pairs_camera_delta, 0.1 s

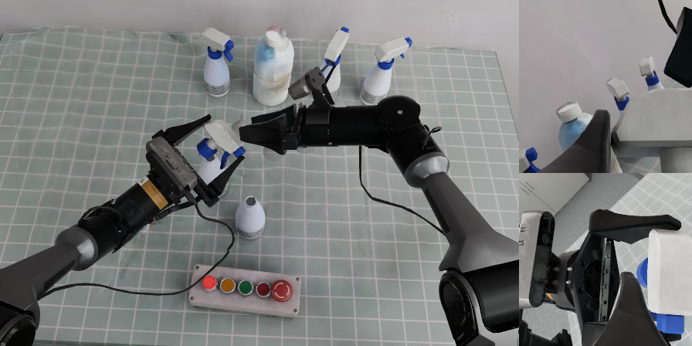R -9 -69 694, -96 -1 28, 27 -34 90, 55. L -61 -50 718, 75 -62 24, 63 77 4, 74. Camera 861, 3 -44 -90

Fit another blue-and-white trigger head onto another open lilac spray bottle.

R: position x=-1 y=+4 z=+0 rotation rx=-0.4 ry=-1.0 rz=-1.1 grip=-1 | L: position x=+4 y=-5 z=-9 rotation rx=+1.4 ry=+2.1 rz=-0.4 grip=-11
